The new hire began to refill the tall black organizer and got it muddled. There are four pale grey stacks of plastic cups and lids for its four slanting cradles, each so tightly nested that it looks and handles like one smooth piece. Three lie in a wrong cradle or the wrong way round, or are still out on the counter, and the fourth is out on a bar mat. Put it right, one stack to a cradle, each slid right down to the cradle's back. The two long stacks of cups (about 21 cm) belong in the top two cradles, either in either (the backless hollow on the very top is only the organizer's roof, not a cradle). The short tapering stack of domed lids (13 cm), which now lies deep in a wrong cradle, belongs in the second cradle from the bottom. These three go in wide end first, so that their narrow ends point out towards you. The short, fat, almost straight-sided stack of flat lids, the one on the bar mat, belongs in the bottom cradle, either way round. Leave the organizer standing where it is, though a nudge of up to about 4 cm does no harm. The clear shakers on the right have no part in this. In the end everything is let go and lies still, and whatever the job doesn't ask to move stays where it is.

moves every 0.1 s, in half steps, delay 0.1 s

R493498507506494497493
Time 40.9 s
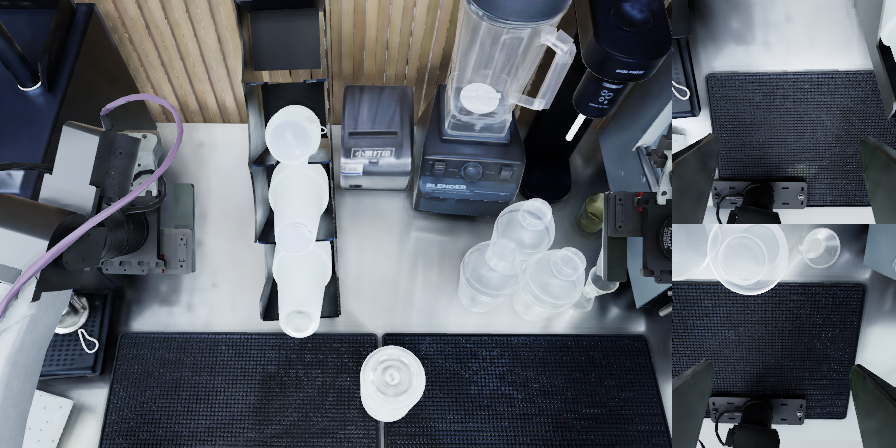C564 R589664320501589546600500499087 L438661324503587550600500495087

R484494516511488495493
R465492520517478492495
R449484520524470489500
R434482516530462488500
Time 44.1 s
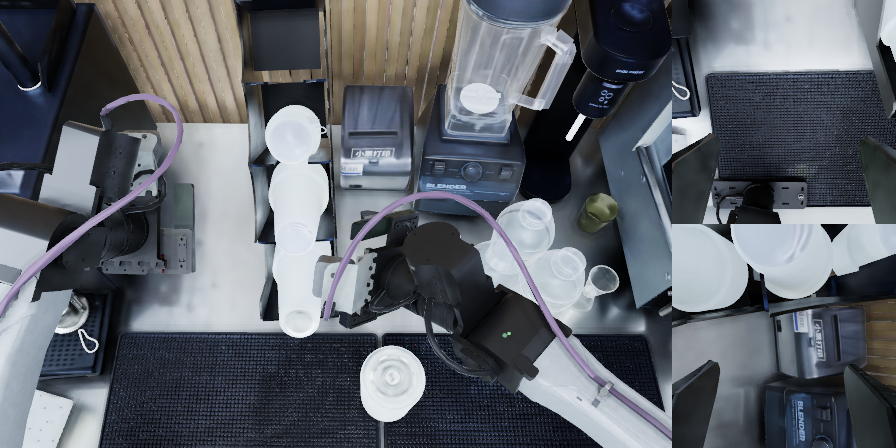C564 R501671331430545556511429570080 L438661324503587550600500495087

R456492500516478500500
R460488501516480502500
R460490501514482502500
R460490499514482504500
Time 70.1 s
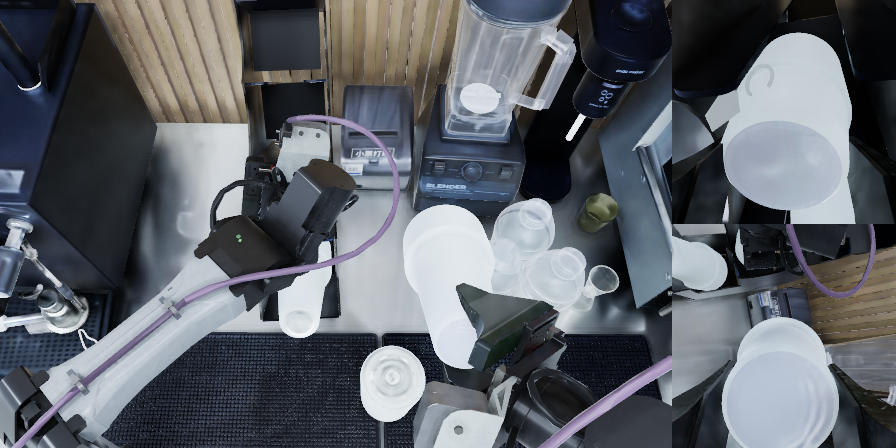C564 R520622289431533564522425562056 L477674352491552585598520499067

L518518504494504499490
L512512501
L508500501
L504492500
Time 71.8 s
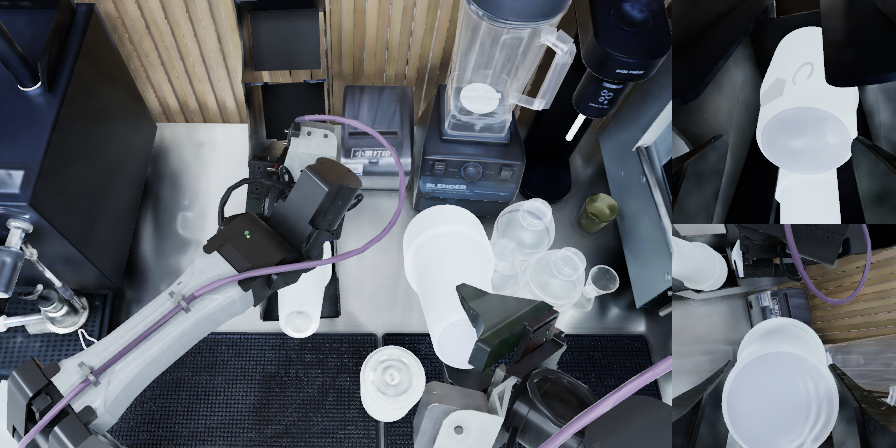C564 R520622289431533564522425562056 L479677353493554584598520496077

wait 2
L493490479498498504500
L485482458495494505500
L489460442495498507500
L497440429497502508500
L493446441497502506500
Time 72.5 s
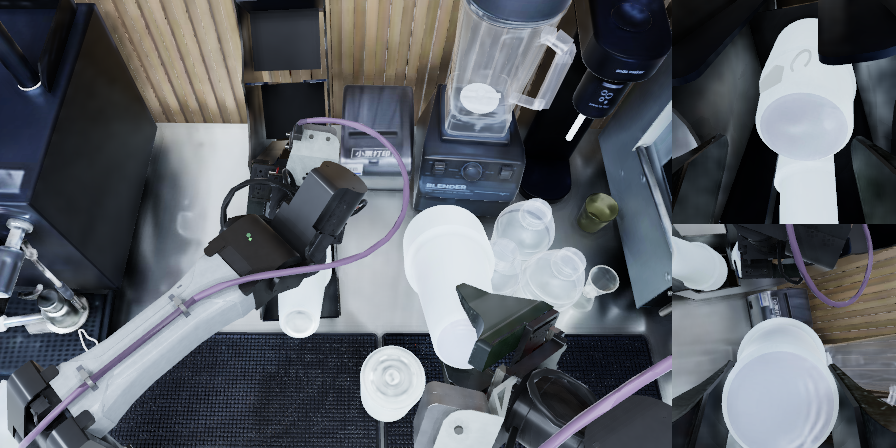C564 R520622289431533564522425562056 L480675349493555583598520495077

L487450446503514508500
L484460450507528511500
L477470439508540519500
L484476432509552521500
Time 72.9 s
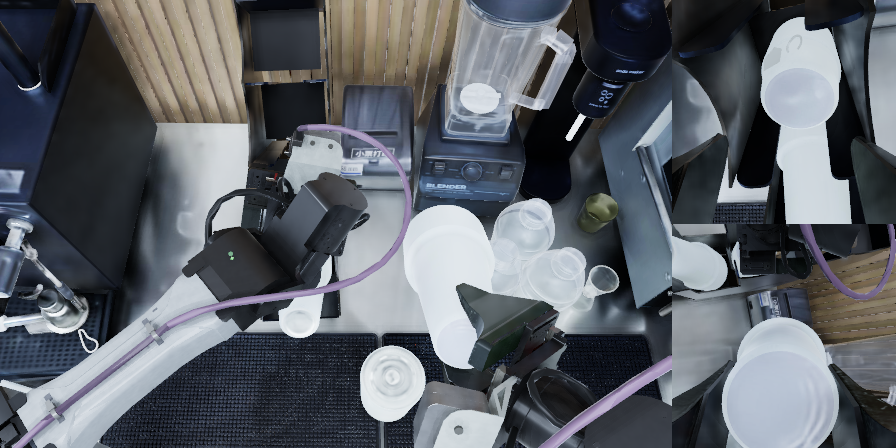C564 R520622289431533564522425562056 L480666342499552585597521489077

L486486432509558521500
L488496432509560523500
L488504432511560524500
L490510432511562524500
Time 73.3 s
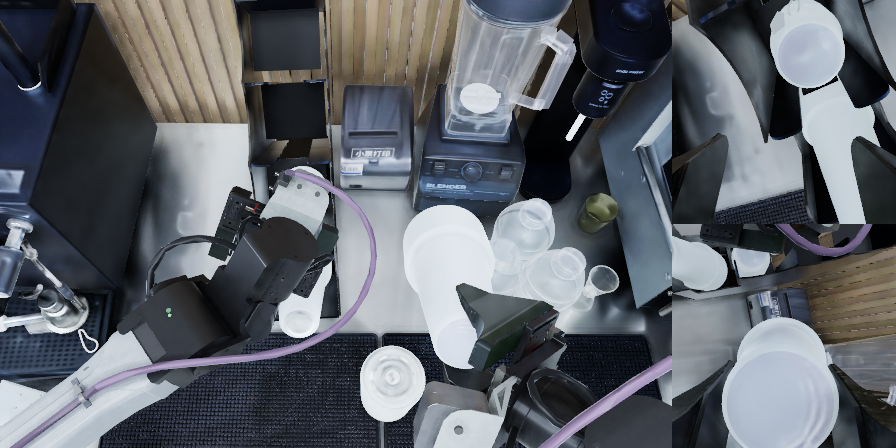C564 R520622289431533564522425562056 L475663331515548586589531467077

R477488509501498506490 L492516435513562524500
R453474520504496513490 L494520437513562524500
R429466533504496517490 L501524444513558522500
R418460544506498519490 L504524450514554520500
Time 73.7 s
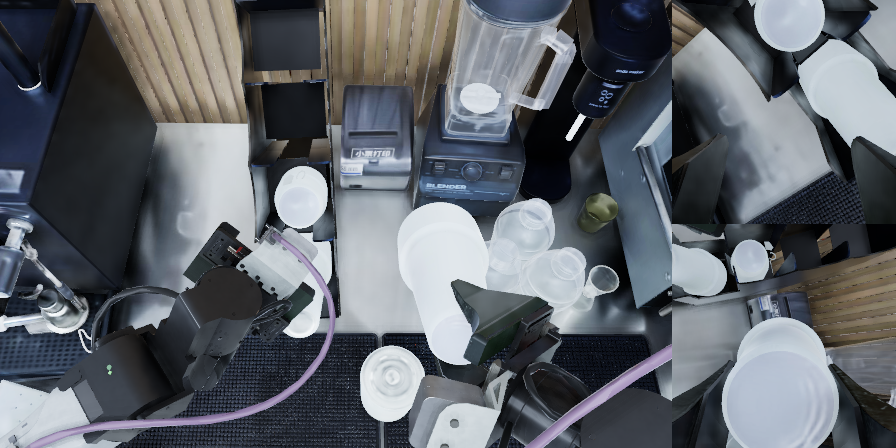C564 R518621291430531564524426562056 L470664320532546583575542448077

R418458544506498517490 L509524459514548518500
R420458544508498517490 L511526463514546518500
R424454547508498519490 L512526465514544516500
R423452553509500521490 L510528465514544516500
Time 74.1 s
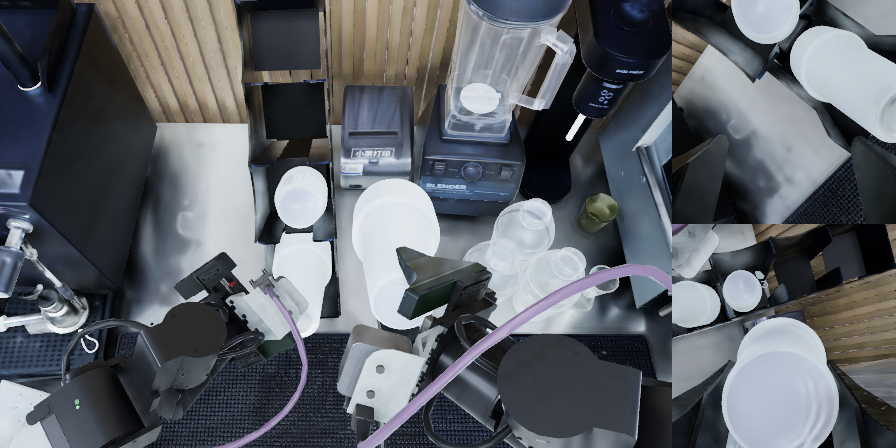C564 R506619299430528566529427562056 L468668315544544578559551438077

R443460537508498517490 L513520473511536511500
R441462537508498517490 L517520478511536509500
R440460543508498517490 L519524478513538510500
R429454554507500521490 L515532476515540512500
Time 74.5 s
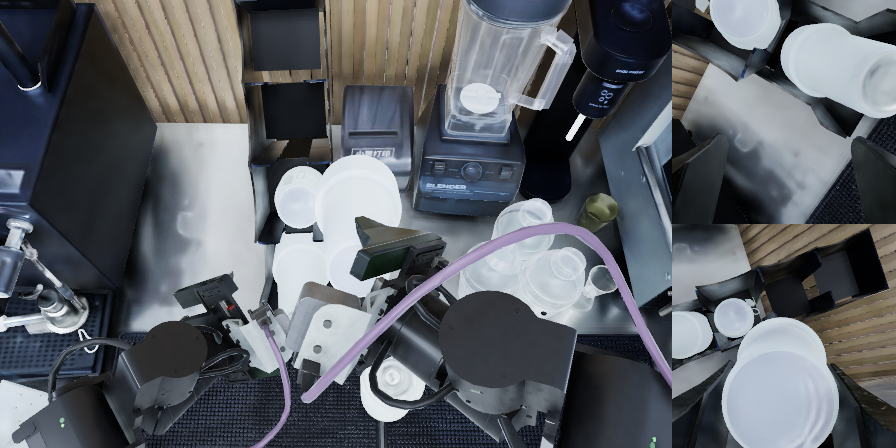C564 R497616305430523567534429561056 L467670311552543573546558433077

R444466541508498517490 L515522480511532509500
R442474541506498517490 L516518486515532508500
R442474547506498517490 L520522488517536510500
R434470556506500519490 L518532488519538510500
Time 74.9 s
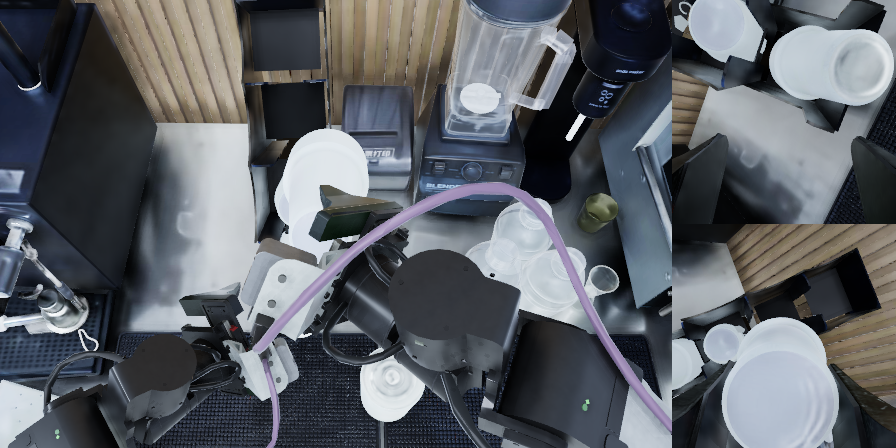C564 R488614313430519569539430559056 L468674308560542568534564431077

R436482560504502519490 L519534490519538512500
R445490552502500516490 L521532495517536510500
R458490543502500516490 L521528497517532508500
R472482531504498515490 L519520496513526506500
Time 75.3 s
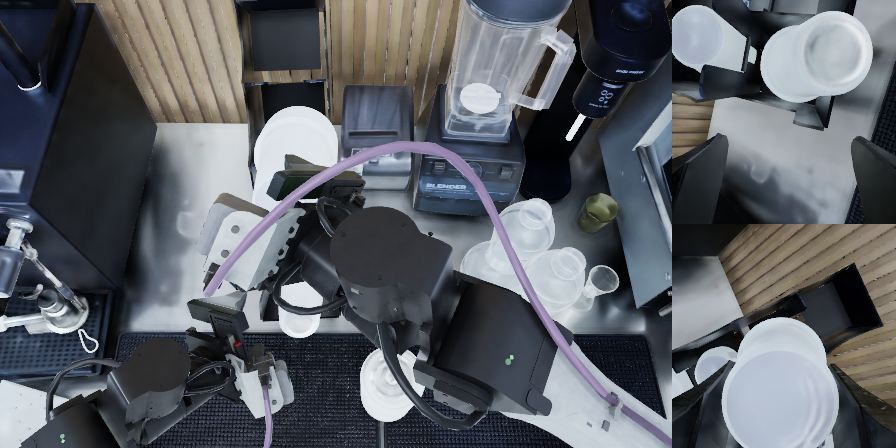C564 R480616322432517571543431558056 L468680308565543563520570431077

R481482524504498515490 L521516497512524503500
R487482521504496513490 L522514501512522503500
R489488523503496510490 L520518502510520503500
R487498523503496506490 L518520500507520505500
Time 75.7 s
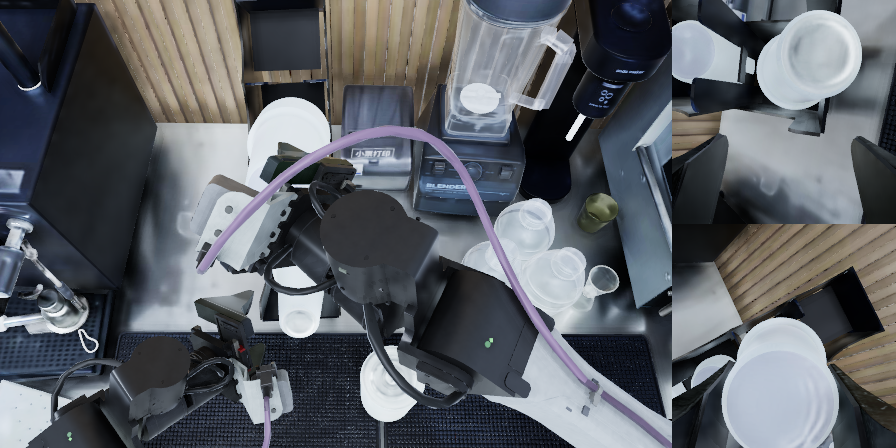C564 R479616326432515572546432557056 L469682308568542560513574434077

R485506520501496506490 L518518500508518503500
R482510518 L518518500508518503500
R481516520500496502490 L516520500506518503500
R484514518 L516518500506516503500
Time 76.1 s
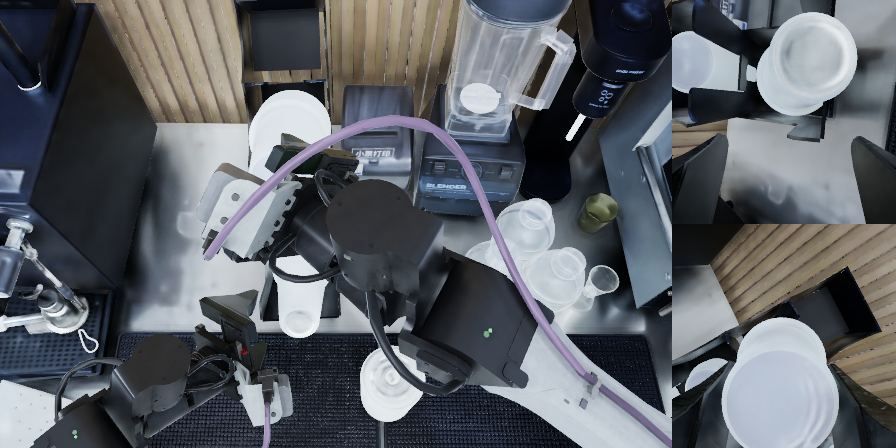C564 R479616328432514572547433557056 L470684309570541558508576436077

R484510514 L514516498504514502500
R484508512 L515516496502512502500
R483508510 L513514496500510502500
R483508510 L512516498500510500500
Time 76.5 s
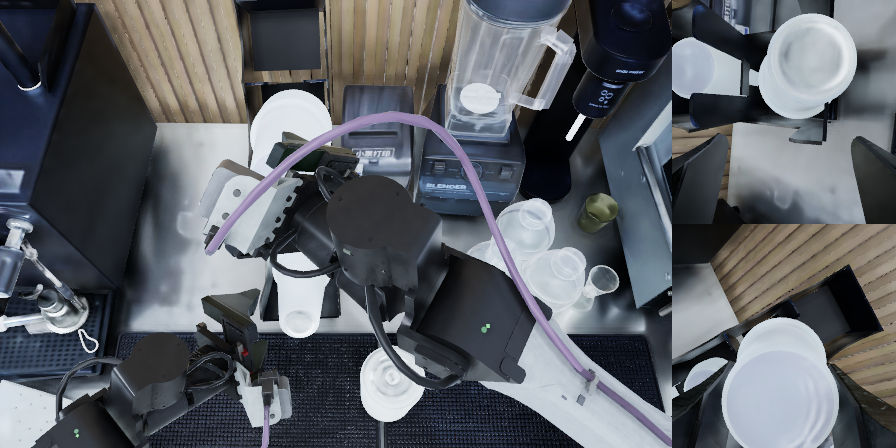C564 R479617329432514572547433557056 L470684309571541557506578437077

R483508510 L512516498500508500500
R485508510 L513516496500508500500
R485508508 L510512497498506502500
R489506505 L508506497
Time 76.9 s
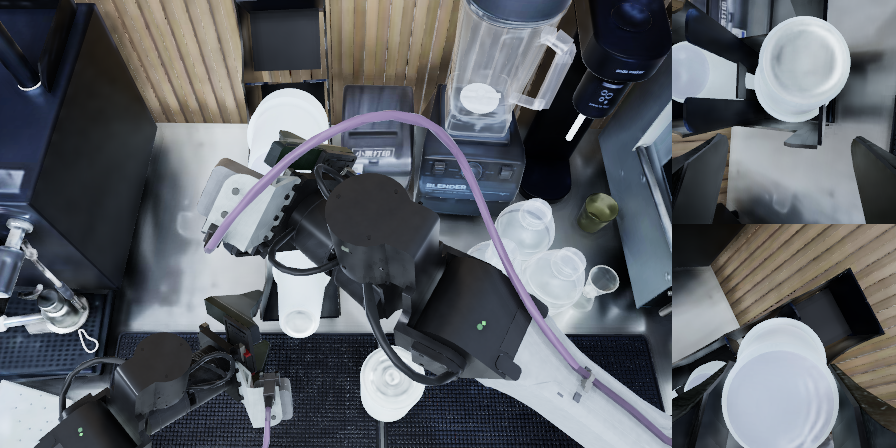C564 R478617330431513571547433558056 L471685309572541556505577437077

R494500501 L504500499
hold
R502496498
hold
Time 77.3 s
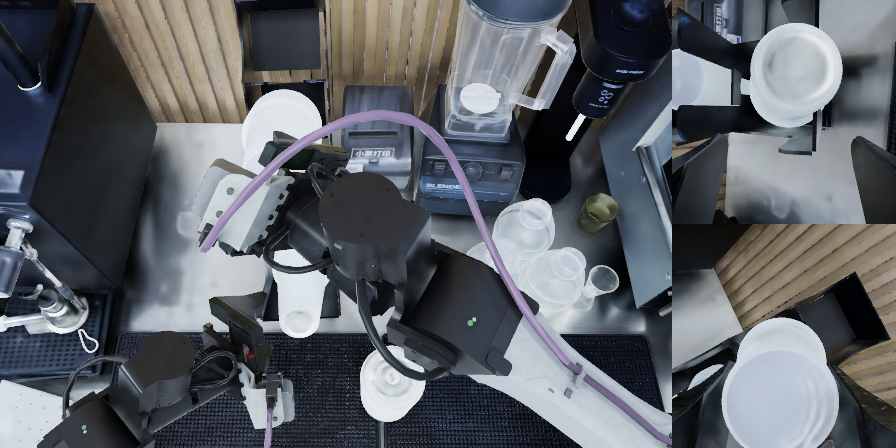C564 R477618330430513571546433558056 L472686309573542554503577436077

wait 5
R502498498
R504496499
R502496498
R502496498
R502496498
R502496498
R502496498
R502496498
R499498506501498504490 L505498505504502499506
R498498514503496506490 L511496509506502497506
R499508526503496506490 L513498512507502495500
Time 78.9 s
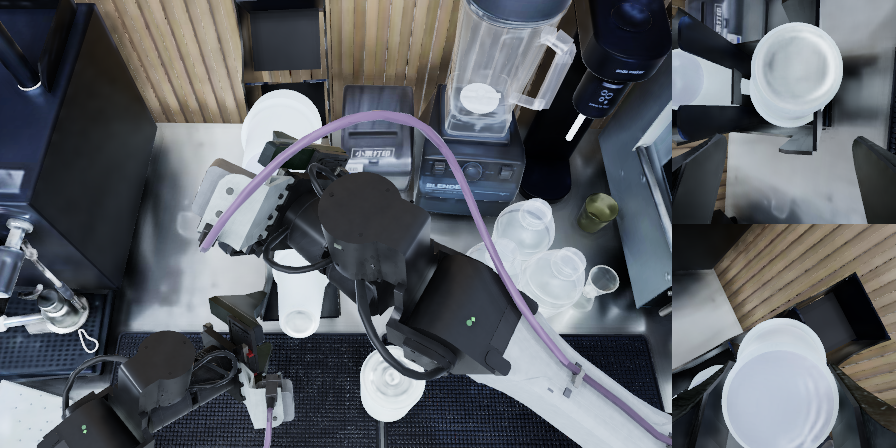C564 R477619330430513571546433558056 L472686309573541554504577437080

R500516532503496506490 L514504514504502497500
R499518536501496506490 L514514514504502499500
R498518536503496508490 L516518514
R495516538503496508490 L518520514
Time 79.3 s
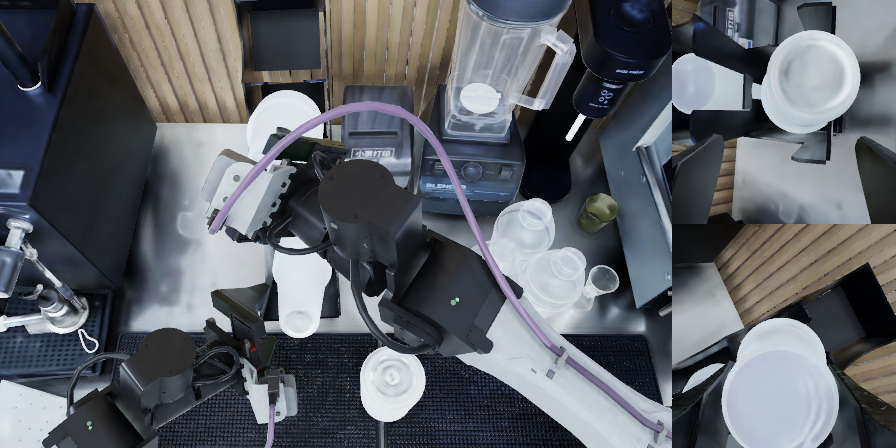C564 R477625337431515570546434559056 L473685311574538556505579439082

R493524541503496508490 L522518517
R493528541501496508490 L524520515
R488534545501496506490 L524522515
R486540547500496504490 L525522513
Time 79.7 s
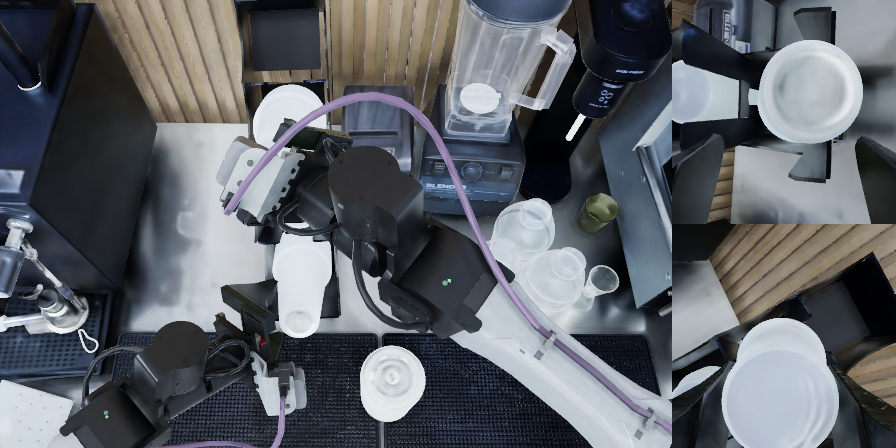C564 R478630343431514571547434559056 L475687314574539555504579439082

R482546550 L527520513
R481558552 L527518513
R481568552498498500490 L526518515
R484568546 L525518513500500500500
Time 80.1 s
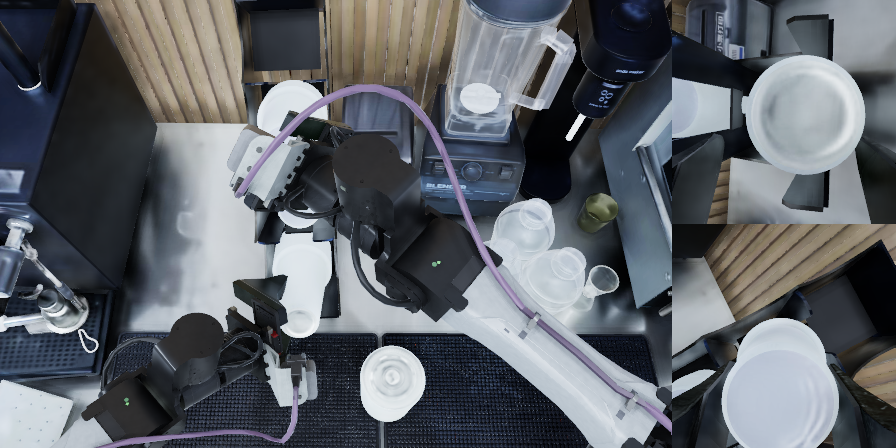C564 R478636350431514571547435559056 L478691317573540555504578438082

R485556540 L523514509
R486544534 L521512507
R487526525 L515504506
R487522523502498502490 L513504506
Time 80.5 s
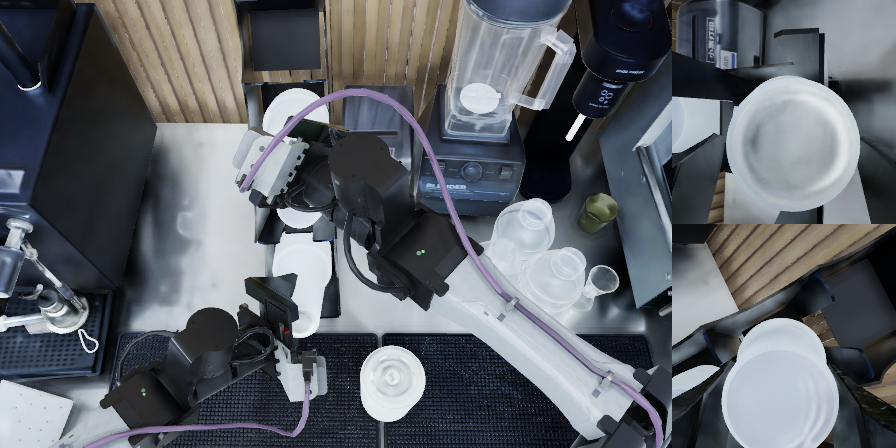C564 R478645355431516571547436560056 L481694318574541554502578437082

R487522521 L511504505
R489526521 L511506505
R491530523 L512506503
R491530521 L512506503
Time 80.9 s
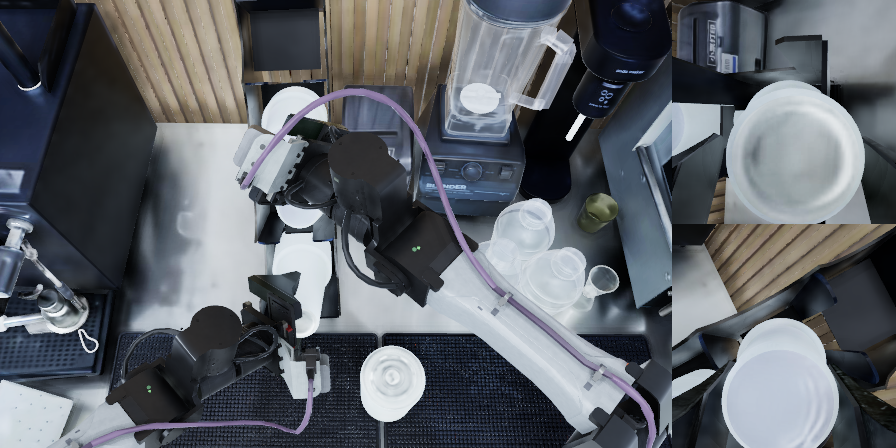C564 R477646357431515571547436560056 L482694319574541554502578438082

R491532521 L512506503
R489534521 L509506505
R490530517 L508504503
R490524513 L506504503
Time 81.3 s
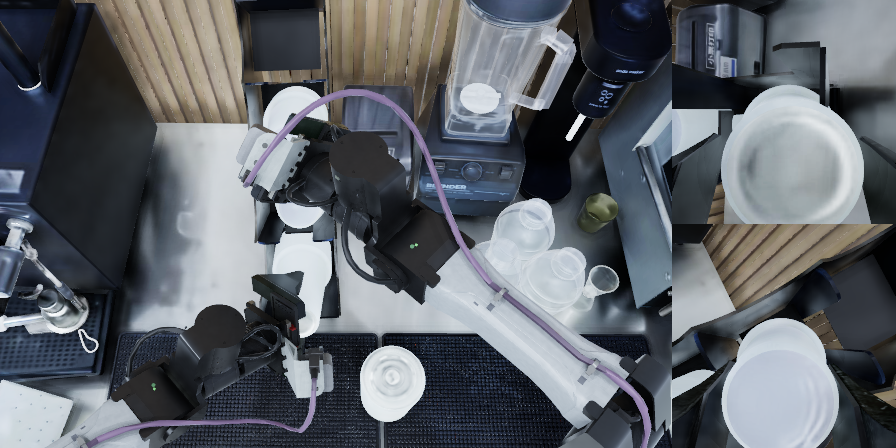C564 R478648359431515571548436560056 L483695319574541554502578438082

R491520511 L506502503
R491516509 L506504501
R493516509 L504504500
R493518507 L504504500
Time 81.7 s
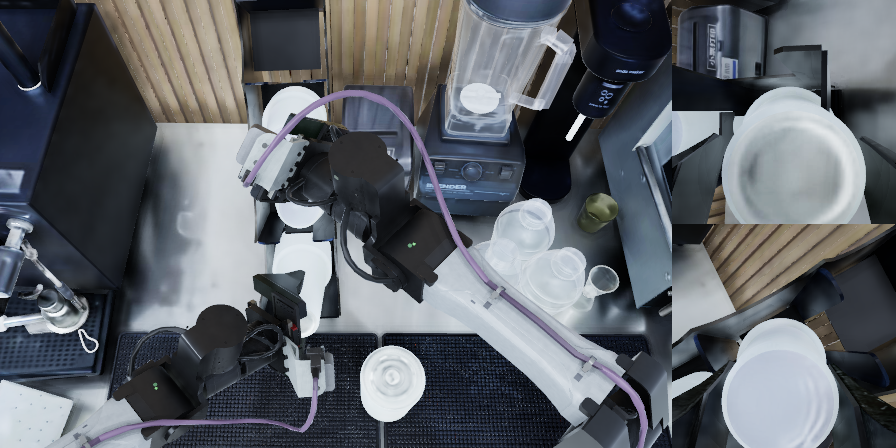C564 R477649360431515571548436560056 L484695319574540554502579438082

R497514506
R498506504 L500504500
L498504500
R500494500 L498504498
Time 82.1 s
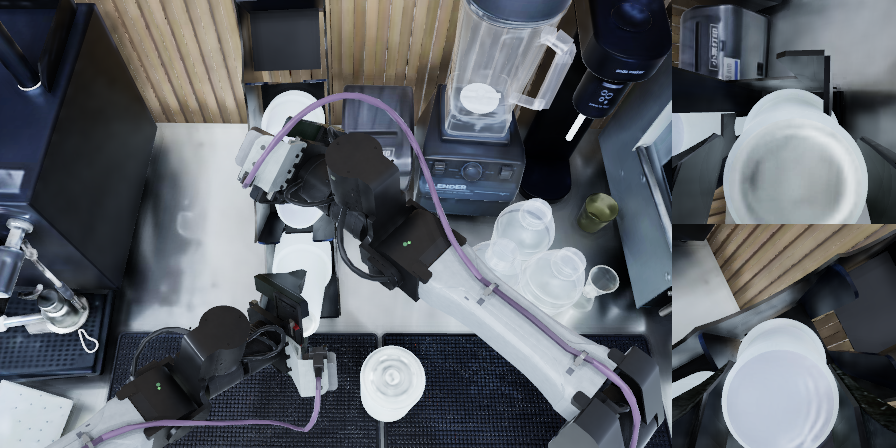C564 R476652360430516570547436561056 L484694320574540555503579439082

R500494500 L498504498
R500496500 L498504498
R500496500 L498504498
R502496500
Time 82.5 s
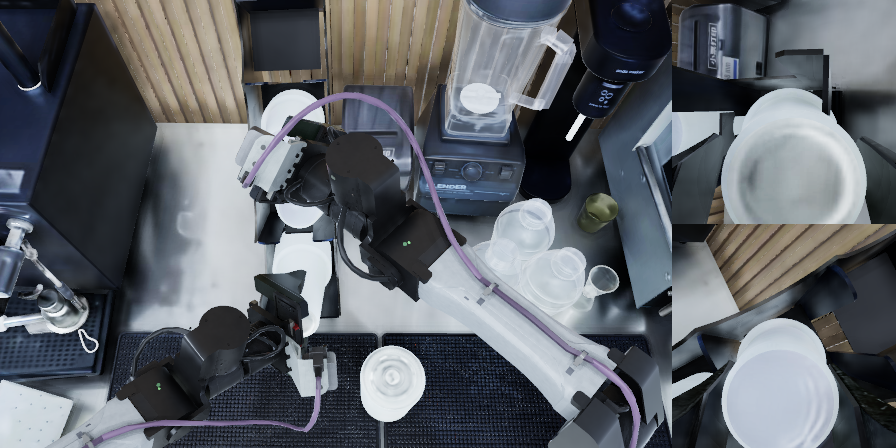C564 R476651361430515570547436561056 L484695320574540555504579438082

R502496500
R500496500
R502496500
R500496500
R500496498
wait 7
R500496500500502500514 L500500500500502500460
R500496500500502500510 L500500500500502500460
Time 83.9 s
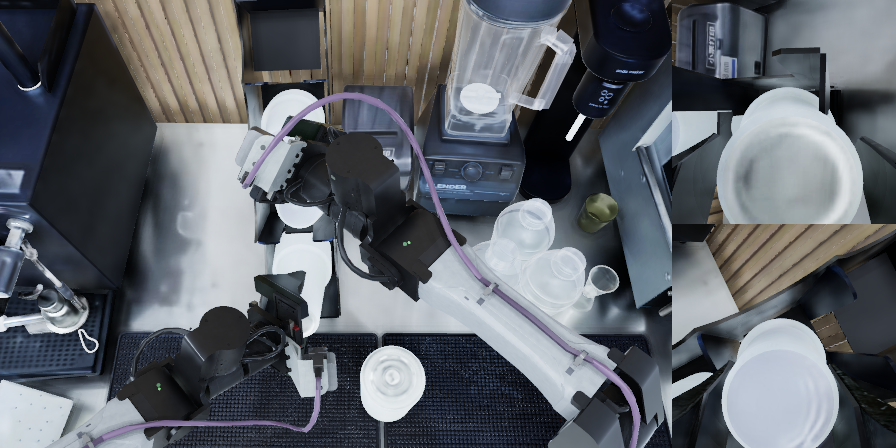C564 R476651361430515570547436561056 L484695320573540555504578438075

R500496498500500500508 L500500500500502500460
R502510498 L500500500500500502460
R502518496493500495500 L500500500500502502460
R502518496493500495500 L500500500500500502460
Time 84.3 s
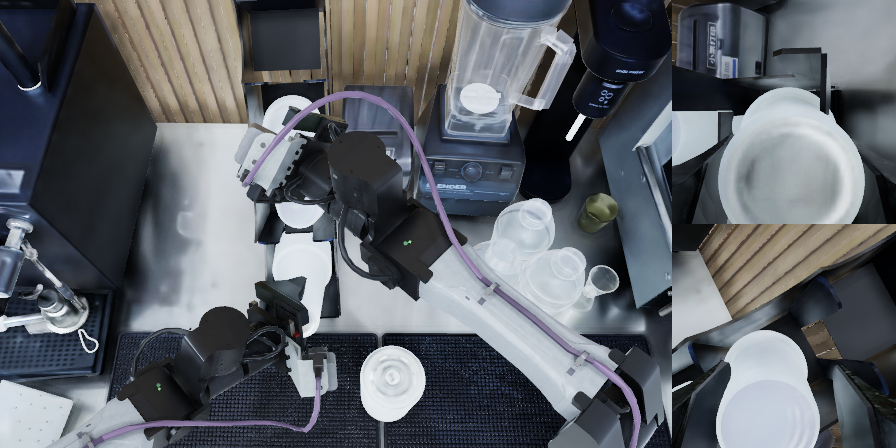C564 R476649361430512570548435559065 L484695320573540555504579438062

R502518496493502495500
R502518496492500497500
R516514484494500497500 L491498489491498505490
R530508471494502497500 L485494476483496510490
R549510450492500497500 L484472464481496510490
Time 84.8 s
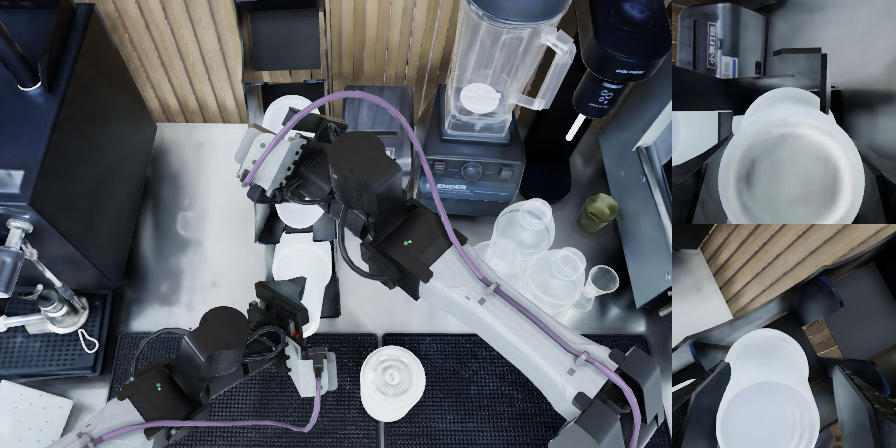C564 R476649360430513570547435559065 L484695319573540555503578438062

R563508433492500497500 L486454452479496507490
R569510428488502497500 L488440450481494506490
R567516430484502496500 L488432454484492502490
R560536437473502493500 L488430454490492501490
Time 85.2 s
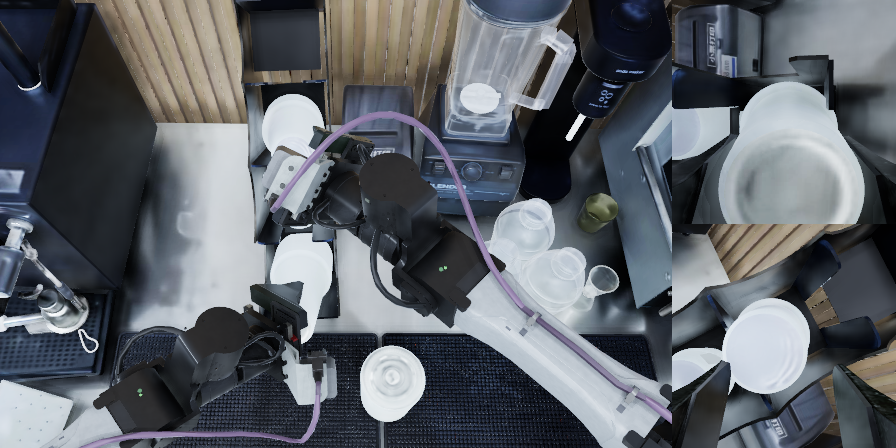C564 R485647351430515570547435560065 L483687314572546552501575434062

R558560443463502487500 L488428454496490500490
R555574448457502487500 L488426450500492498490
R559584449456504484500 L488424450502490498490
R559584447454504484500 L488420450502490496490
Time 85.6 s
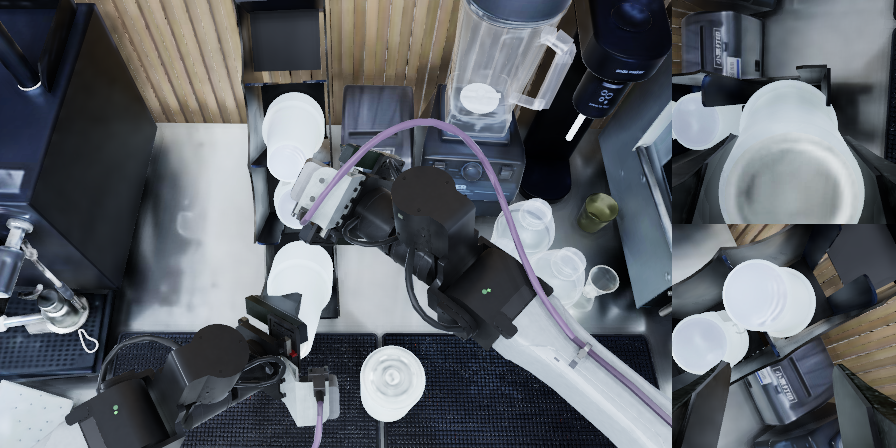C564 R494647343432523569546440566065 L484677306571548552500574433062

R557580445455502486500 L488418450505490495490
R560580443455502488500 L486418452505488495490
R560580441455502488500 L486416452507488493490
R558580439455502488500 L488412454507488489490
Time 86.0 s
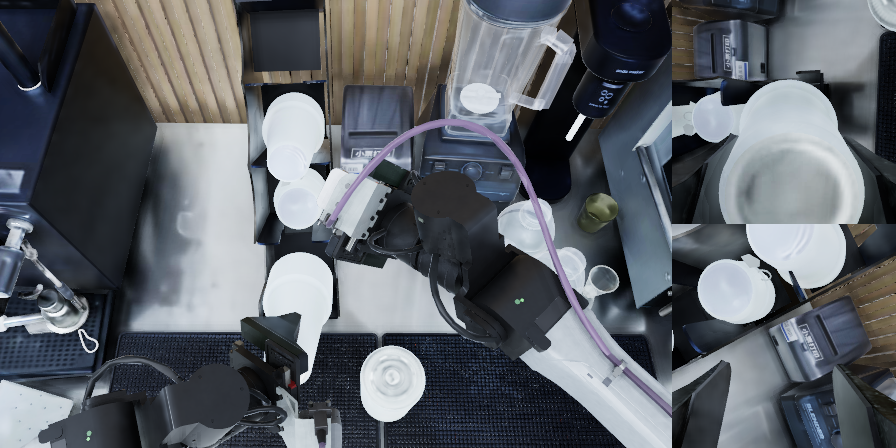C564 R502653337435537566545449573065 L484668296571548552497575434062

R556580437455502488500 L489410458509486489490
R556582437455502488500 L494406469508482483490
R557582435455502488500 L498404482509480477490
R552578438457502489500 L497398512508472471490
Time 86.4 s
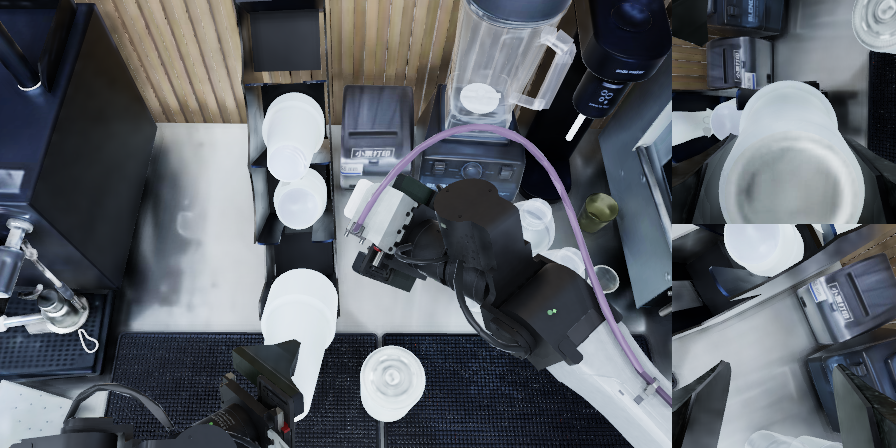C564 R510658331437549561545458579065 L485658286573545551498576435062

R546574441459502489500 L494390533508466465490
R539568446463502489500 L495388540507464463490
R537566448463504489500 L494384546507466463490
R539566448465504490500 L496380550505468460490
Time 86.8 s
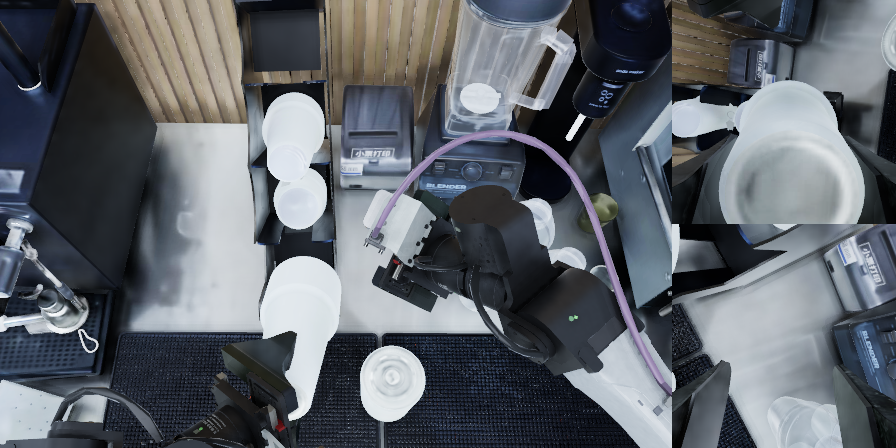C564 R516663325440558555545467583065 L486647286573537557511576436062

R541564449465506490500 L495378556505468460490
R537562448467508490500 L495378560505468458490
R531560447467508488500 L496378562505470458490
R527560447469508486500 L498378562505472456490
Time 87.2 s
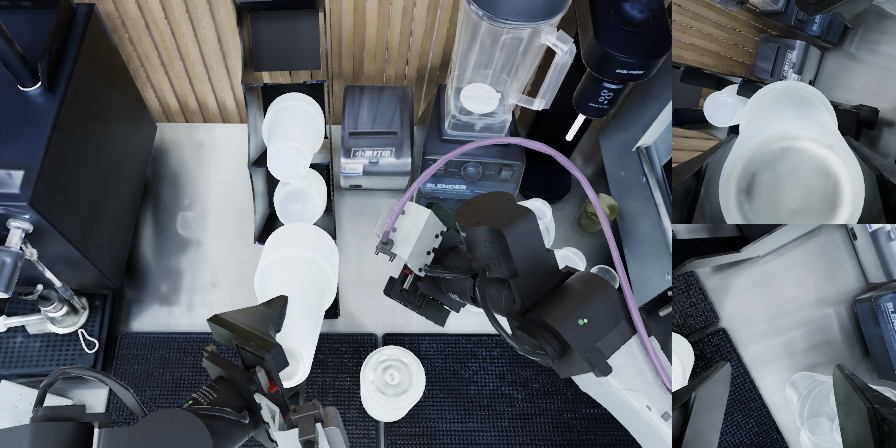C564 R520667321444565551546474585065 L486635293569529566527574439062

R523560446470508484500 L498378566506472454490
R519560446472508484500 L500378566506474454490
R515558441472508482500 L500378566506476452490
R516552454476508485500 L504402545505486460490
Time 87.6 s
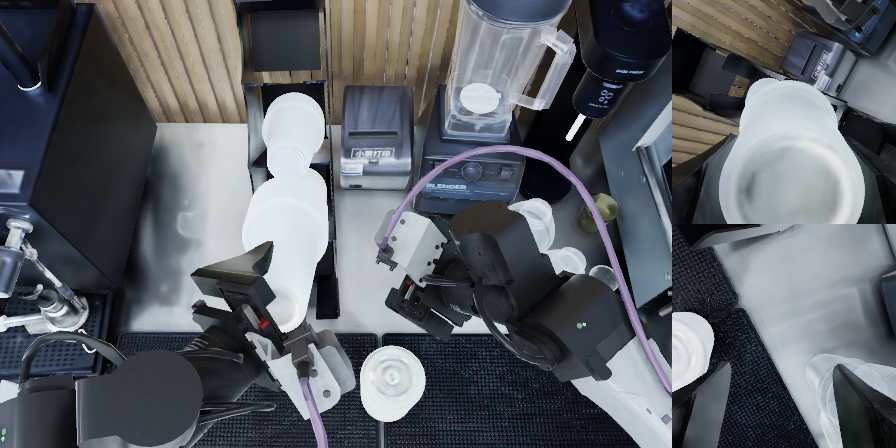C564 R521671316447571546547480586065 L484623304561521576544571445062

R518552454476508483500 L506406545505488458490
R516552454476508483500 L505404553505486456490
R512554449474508481500 L504394567506482454490
R513550457478506483500 L506408551509486459490
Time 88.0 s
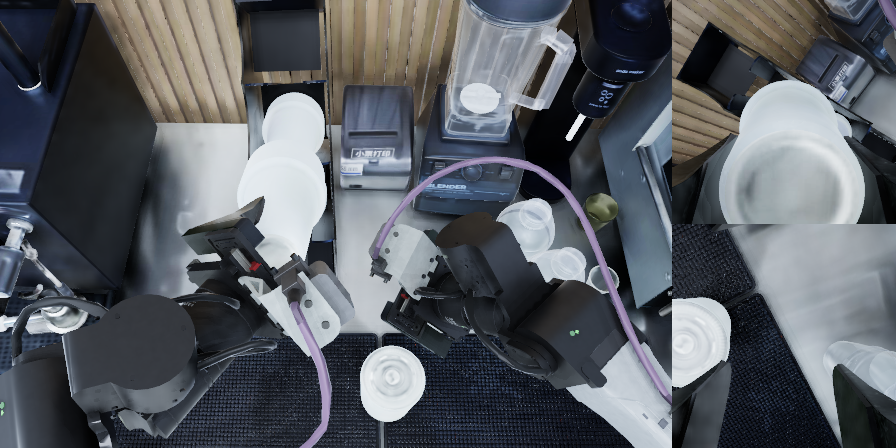C564 R521673311450576542547483587065 L483615312555516582556565449062

R515552460476508481500 L503410553509486457490
R513556457476508479500 L503412559510486455490
R512558453473508476500 L498400576508480451490
R513554461476508479500 L501412557511486457490
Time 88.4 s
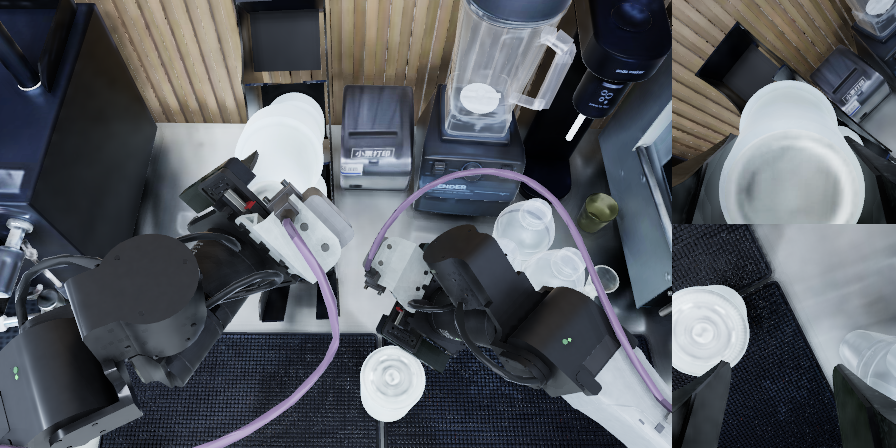C564 R521675306453580538547486587065 L483610322548512587568558455062

R513554463476508479500 L501418557511486457490
R511552459476506479500 L498422562512484455490
R507552457476506479500 L495416576512480451490
R506556452475506477500 L494422584512476449490
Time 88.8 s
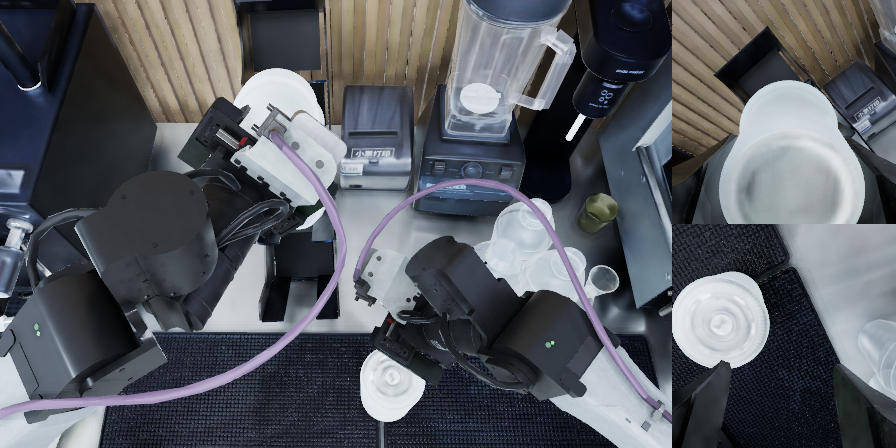C564 R520679302457584533547490587065 L482605332539508592578550462062

R506558452473506474500 L494426584512476449490
R509554457475506475500 L495428572514480451490
R511556457475506475500 L496434566516482456490
R511552457477506475500 L495440556517486460490
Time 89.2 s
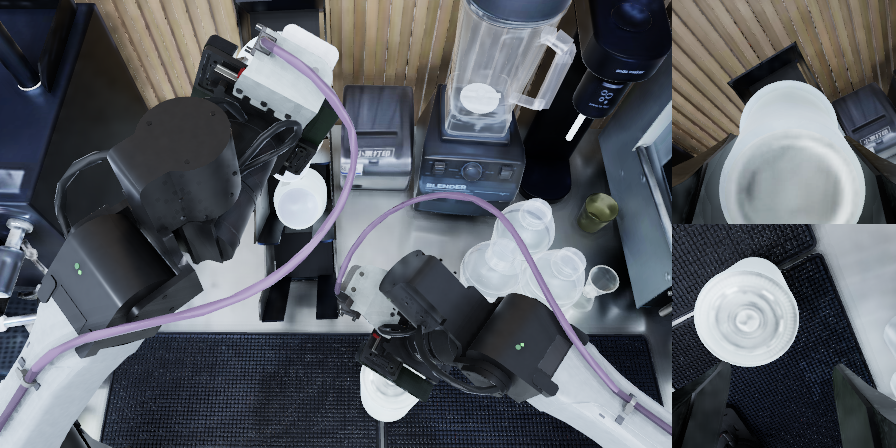C564 R517683298461588526547494588065 L482603345529506596588539471062

R511548459477506477500 L494440548519488462490
R512548465479506475500 L493448537518490468490
R516544470481506477500 L495452528520494472490
R518540472482506480500 L495454522519496476490
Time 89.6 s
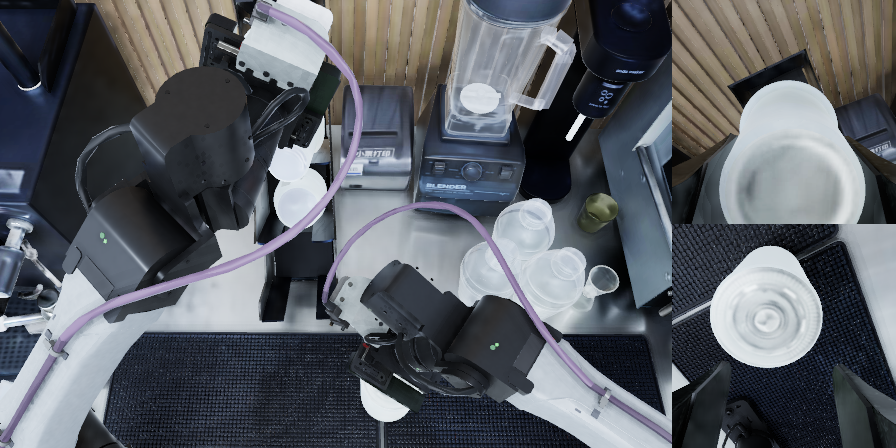C564 R516687294466592521547498588065 L481604352524505597591533476062

R517536474484506480500 L495460522519496478490
R517534474484504480500 L494460515519498480490
R517536474484504480500 L492454513519498480490
R519534474484504480500 L491448509521498478490
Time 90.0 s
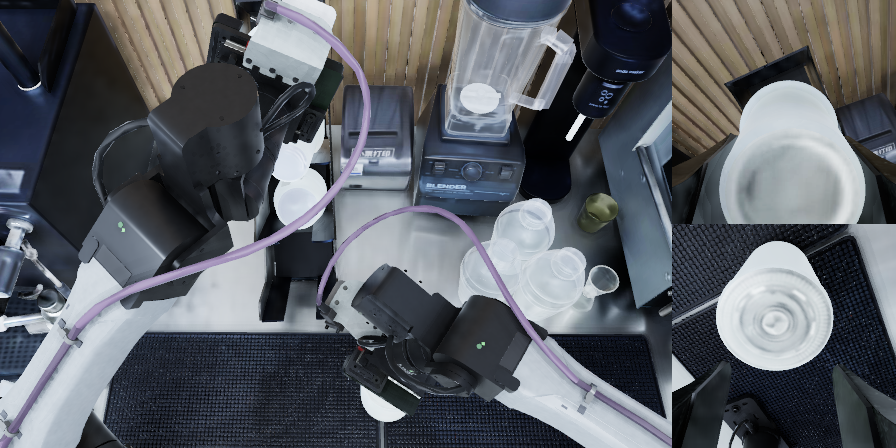C564 R515689293468593518548499588065 L482608356522506597592533477062

R519532474486504480500 L489452507519500480490
R519530476486504482500 L489452505518500482490
R521528478488502482500 L492454503516500484490
R523526481488502482500 L492454503516498484490
